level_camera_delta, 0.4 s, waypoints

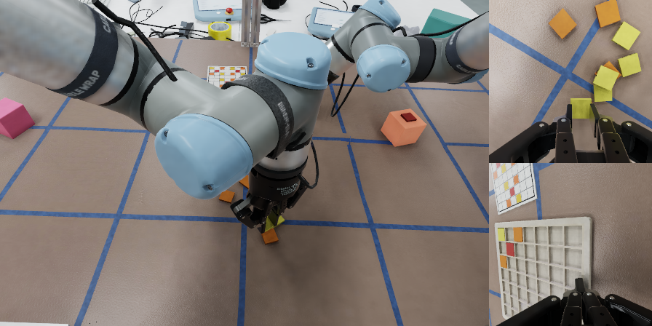R 102 479 608, -54 84 6, 83 54 -8, 0. L 55 457 271, 0 100 -1, 86 0 50, 24. Camera 500, 3 75 67, 100 -3 0

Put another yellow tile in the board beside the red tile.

R500500500500500500500 L464494645501530500476
